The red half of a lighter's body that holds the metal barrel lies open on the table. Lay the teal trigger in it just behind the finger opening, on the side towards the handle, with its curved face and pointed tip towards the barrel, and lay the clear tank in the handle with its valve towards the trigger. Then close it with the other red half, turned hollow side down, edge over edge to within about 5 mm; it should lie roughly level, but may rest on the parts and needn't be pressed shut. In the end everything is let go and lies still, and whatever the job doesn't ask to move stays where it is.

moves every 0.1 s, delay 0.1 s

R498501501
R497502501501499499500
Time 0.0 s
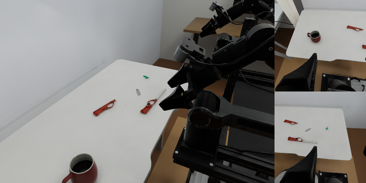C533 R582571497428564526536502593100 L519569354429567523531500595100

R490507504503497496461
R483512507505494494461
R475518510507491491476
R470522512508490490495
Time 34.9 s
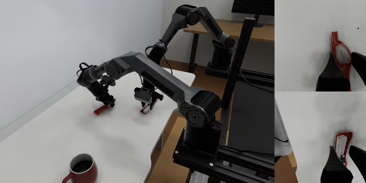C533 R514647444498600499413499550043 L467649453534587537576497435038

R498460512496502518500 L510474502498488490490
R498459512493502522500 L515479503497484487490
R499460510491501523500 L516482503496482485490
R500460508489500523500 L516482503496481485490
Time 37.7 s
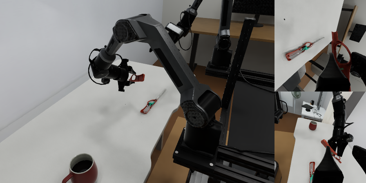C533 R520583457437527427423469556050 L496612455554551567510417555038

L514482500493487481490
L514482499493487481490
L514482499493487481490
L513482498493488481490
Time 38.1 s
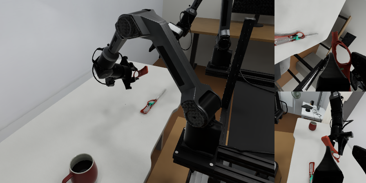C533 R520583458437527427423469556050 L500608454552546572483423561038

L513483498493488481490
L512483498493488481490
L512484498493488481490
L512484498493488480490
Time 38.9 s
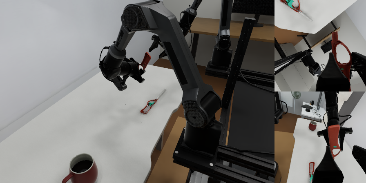C533 R520583458437527427423469556050 L505600453548538579439449561038

L509489498496493488490
L507492499497495491490
L508492498497496491490
L508491498497495490490
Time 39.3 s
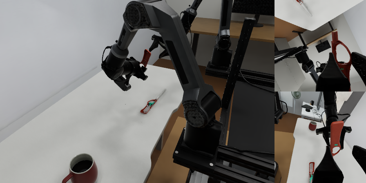C533 R520583458437527427423469556050 L506598452546535582429459557038

L507492498498496492490
L506494499499498495490
L505496500
L505497500
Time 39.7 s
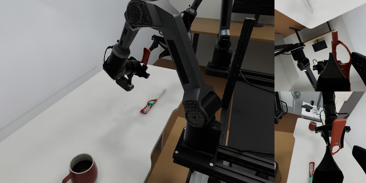C533 R520583458437527427423469556050 L507597451544534583423466555038

L505497500
L505497500
L504497500
L503498500
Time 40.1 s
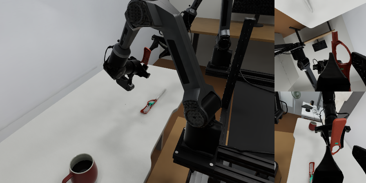C533 R520583458437527427423469556050 L507596452544534583423467555038

L502499499
hold
hold
hold
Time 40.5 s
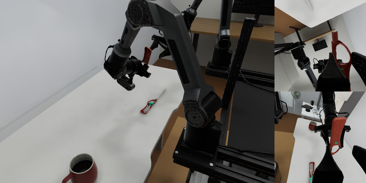C533 R520583458437527427423469556050 L508596451545534583423467555038

hold
R498500497
R495501494
R490501488
R485501483500500499500
R482502481
R481503481500500498500
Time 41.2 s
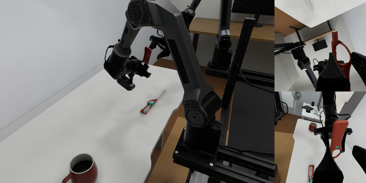C533 R517582454438526426422469555050 L508596451545534583423467555038

R484505484
R487505487
R490505490
R492505492
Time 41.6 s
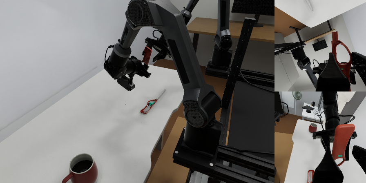C533 R512583449438526426422470554050 L508596451545534583423467555038

R495504495
R497503497
R498502499502501500471
R498502499502501500471
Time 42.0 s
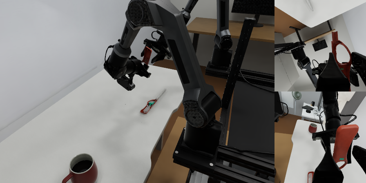C533 R511584447438527426422470555044 L508596451545534583423467555038

R499502499502501500484
R499501499501500500493
R499501499501500500493
R499501500501500500493
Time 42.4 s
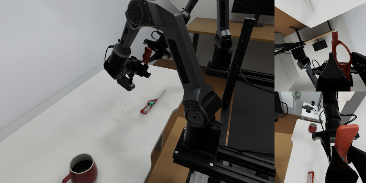C533 R510584447438527426422470555028 L508596451545534583423467555038

L500500501500500500518
L501500501500500500518
L501500501500500500512
hold
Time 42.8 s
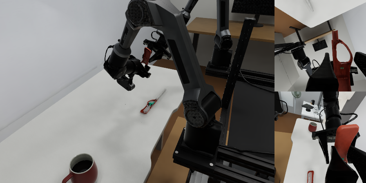C533 R510585447438528427422470554028 L508596451545534583423467555053

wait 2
L496501496
L492502491
R503498503 L486501482500501503500
R505497506 L482501473499502505500
R503501512502502500490 L482497466498504511500
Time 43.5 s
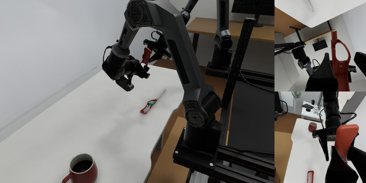C533 R510585447438528427422470554028 L506596449545534583424466555054

R500505517505503500490 L483494463496505517500
R491512517509505499504 L485492461495507521500
R482519516512507498500 L485493461494507523500
R474524516514509497490 L484495459493506524500
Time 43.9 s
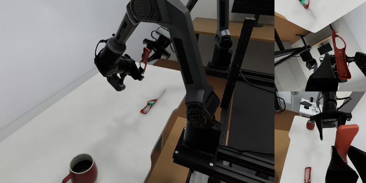C533 R509586451436532430424467555028 L501592438543543579434456561054

R469526517515510496490 L483496458492505524500
R469528516515510495504 L482497458491505524500
R470529516515510494500 L481498457491504524500
R472530517516511493490 L480499457490504524500
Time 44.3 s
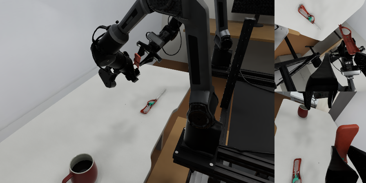C533 R499594456431544443428460556028 L497588425535559573451445568054

R473531517516511493490 L480499457490503524500
R475532518517511491504 L479499456489502524500
R477533518517511490500 L479498456488502523500
R480535517517511488490 L479497456488501522500
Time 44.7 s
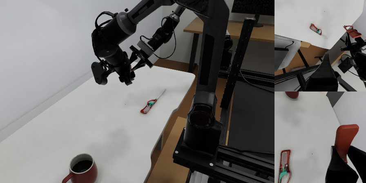C533 R490604461429558460431454556028 L492585412522573565468442575054

R483536515517511486490 L479496456488501522500
R489536513516510484504 L480497460489501520500
R494536511516510483500 L481497464489501518500
R500535508515510482490 L486499476492500512500
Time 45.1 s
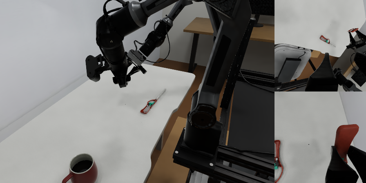C533 R484615465435573479430454555028 L487583399507583556482446582054

R504534504514508481490 L490501486496499507500
R511533500513506479504 L492502493498499504500
R516532496511505477500 L493502495499499503500
R523530491510505477490 L493502496499499503500
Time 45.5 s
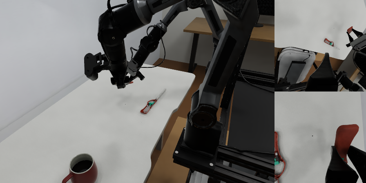C533 R484626466450587496426460554028 L486582396503585552486449585054

R527528488509503476490 L493502496499499503500
R531525485508502476504 L494501497
R533522483507501476500 L496501498
R535518481505500476490 L498501499
